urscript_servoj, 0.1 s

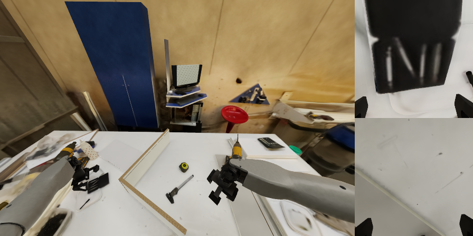R joints -53 -61 81 127 26 -22 81, 368 -166 206, 1 1 -100, 71 71 1, 88. L joints 11 55 -13 -58 -26 13 83, 447 683 52, -15 -9 -98, -82 -55 17, 89. Torso joints -125. Base. Camera 153 59 821, 82 0 -58, 0 -100 0
servoj([-0.9220, -1.0571, 1.4148, 2.2183, 0.4577, -0.3822, 1.4144]) # right
rq_move(5) # right
servoj([0.1958, 0.9674, -0.2230, -1.0070, -0.4619, 0.2261, 1.4421]) # left
rq_move(3) # left
set_torso([-0.125])
set_base([0.000, 0.000, 0.0000])

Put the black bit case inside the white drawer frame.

servoj([-0.9218, -1.0571, 1.4127, 2.2183, 0.4577, -0.3825, 1.4144]) # right
rq_move(1) # right
servoj([0.1998, 0.9690, -0.2473, -1.0064, -0.4454, 0.2261, 1.4384]) # left
set_base([0.000, 0.000, -0.0002])
